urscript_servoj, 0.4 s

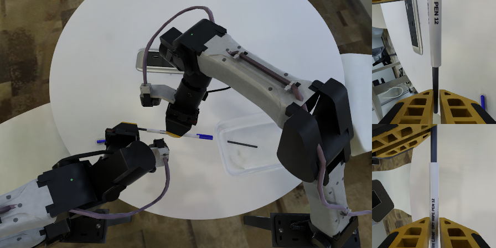R joints 44 130 113 -84 -39 -38, 218 43 119, -54 35 -76, 80 -8 -60, 8. L joints -61 63 31 -23 -40 49, 217 141 119, 78 -7 -63, -62 9 -78, 4. Camera 40 9 710, 31 1 -95, 2 -100 0
servoj([0.7619, 2.2641, 1.9768, -1.4734, -0.6747, -0.6660]) # right
rq_move(234) # right
servoj([-1.0674, 1.0919, 0.5344, -0.4071, -0.6924, 0.8501]) # left
rq_move(244) # left

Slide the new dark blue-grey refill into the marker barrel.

servoj([0.7618, 2.2607, 1.9713, -1.4694, -0.6919, -0.6723]) # right
rq_move(255) # right
servoj([-1.1210, 1.1593, 0.5711, -0.4000, -0.7257, 0.7865]) # left
rq_move(255) # left
